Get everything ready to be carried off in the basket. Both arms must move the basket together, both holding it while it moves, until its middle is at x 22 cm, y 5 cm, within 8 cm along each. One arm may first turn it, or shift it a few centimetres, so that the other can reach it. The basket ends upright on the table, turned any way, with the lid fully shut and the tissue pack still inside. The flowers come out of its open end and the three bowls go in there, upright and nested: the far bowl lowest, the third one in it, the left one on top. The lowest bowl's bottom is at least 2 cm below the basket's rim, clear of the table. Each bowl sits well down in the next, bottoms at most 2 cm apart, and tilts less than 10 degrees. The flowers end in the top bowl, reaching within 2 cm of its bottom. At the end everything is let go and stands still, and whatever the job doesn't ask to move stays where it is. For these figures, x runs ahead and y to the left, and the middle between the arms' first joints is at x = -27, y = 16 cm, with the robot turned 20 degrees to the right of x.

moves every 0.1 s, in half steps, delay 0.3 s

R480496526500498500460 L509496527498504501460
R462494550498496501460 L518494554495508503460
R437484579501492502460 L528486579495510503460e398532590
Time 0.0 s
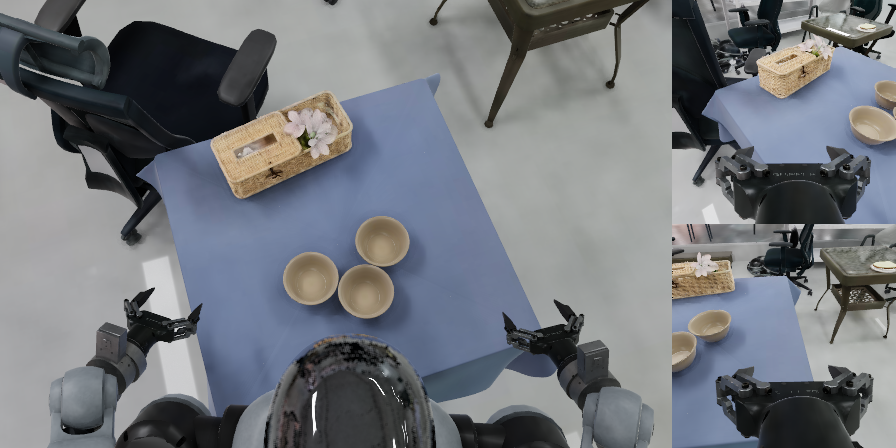C567 R588789331481561577597500524102e577746188 L419790336526561575595498469102e409737192

R429482593501492502460e656486576 L529486585493510504460e344472614
R420478598501490502467e715438599 L530490587494512506466
R417494588495486499480e706436634 L526496584492514507479
R419494587495486499493 L524494585491514505492e381424658
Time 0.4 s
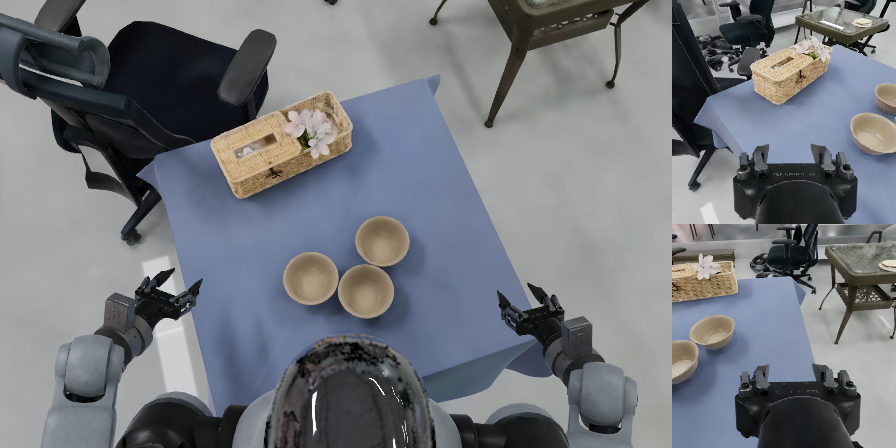C567 R581788342479561577597502525055e586751197 L423788348529564571593498465055e395740205

R428492591497490499500 L521494587492512507500e408422660
R430488594499490498500e575488664 L521494587492510507500
R430488594499490498500e555486665 L521492587491510505500
R434486597499490498500 L519490591492510507500e475252711
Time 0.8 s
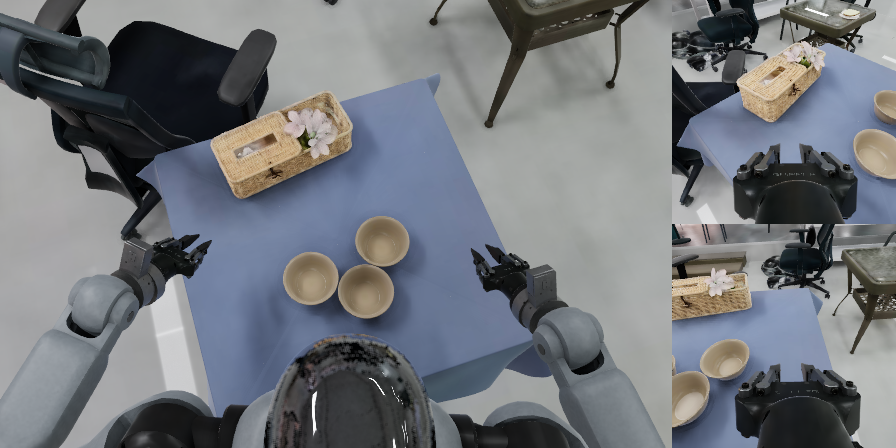C567 R565786361474562574595504530029e620743222 L430786366534568565590498456027e367725235

R432484598500492500500 L512492592493510509500e522208724
R433484599500494500500 L509498594491512512500e562280698
R429484597498492501500e489486643 L515500598490512511500e573386652
R432486598498492501500e479480635 L520494597492510507500
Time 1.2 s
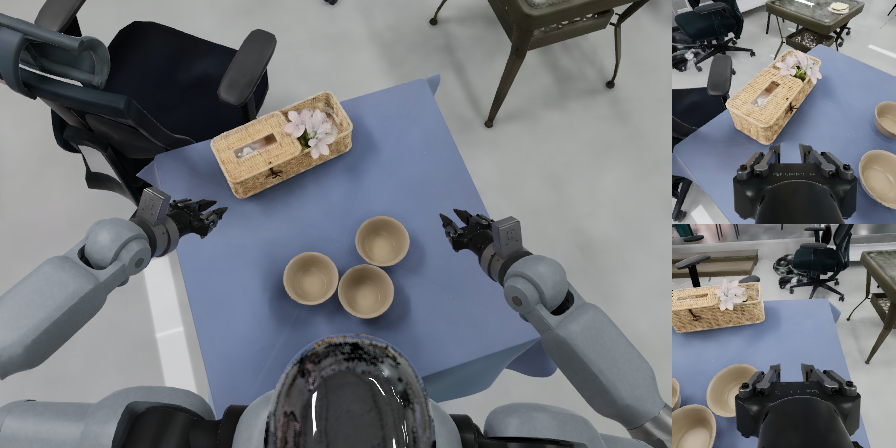C567 R550783379469563571593505536029e629742254 L437783383538572558586496449027e359698269

R434484601500494500500 L519490596494510506500
R433490599500494500500 L519488596494510506500
R432496598498494501500e452484612 L517488597494510506500
R435512598498494501500 L518486598494510506500
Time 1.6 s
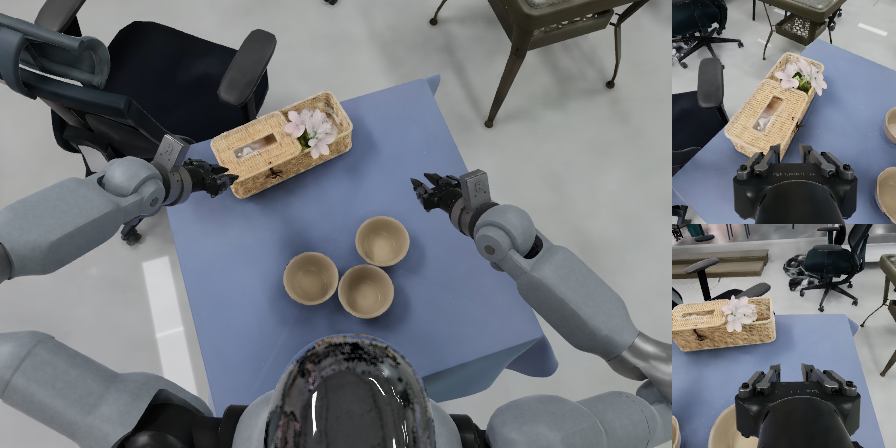C567 R536781398464564568591507541029e625741282 L442782401539578549581497441027e372670301

R438520599 L516486599496508505500
R441540593498498501500 L517488601496508505500
R441548590e431486580 L518492598494508506500
R451564587e432482574 L522504601496508505500
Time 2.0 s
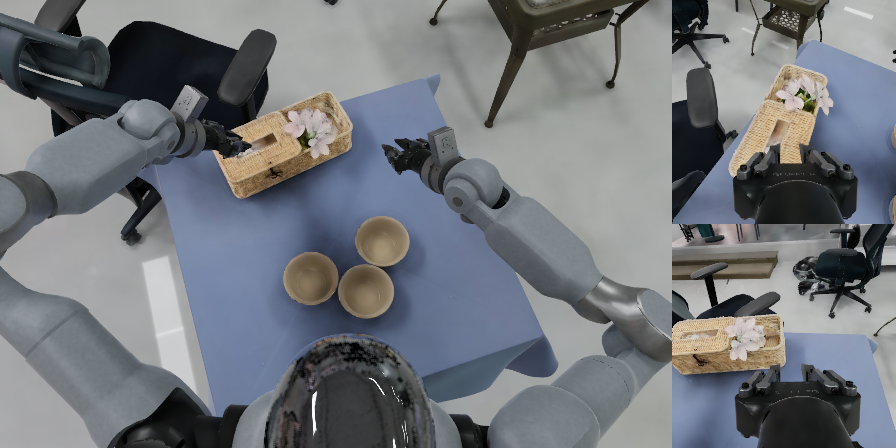C567 R521781418460564566589508545029e615739303 L449780418541582541575496434027e387667319

R458572583498500497500 L524518600498508504500
R468568565 L515536573
R479554552 L510542552502498503500
R491530528 L502526524
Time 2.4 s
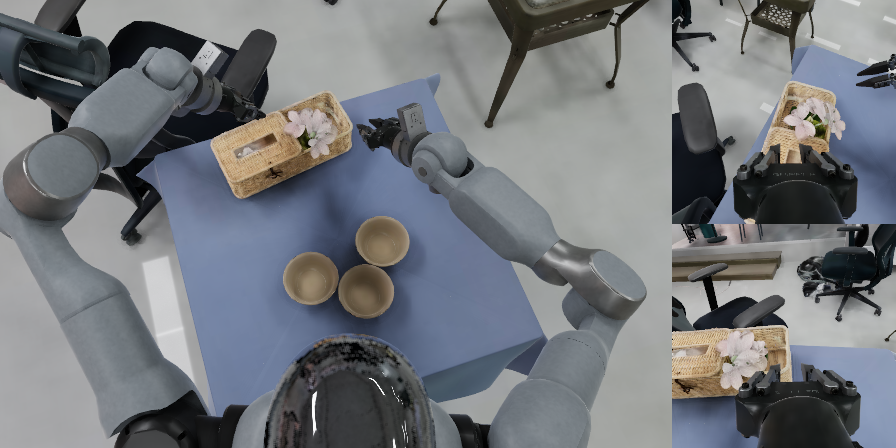C567 R509791435459563565588510547029e601739318 L456780436542585533569494428027e404671334

R502510511e494490510 L502506508
R502498503e505488504 L499494505
R505498504 L500496504
L500496504
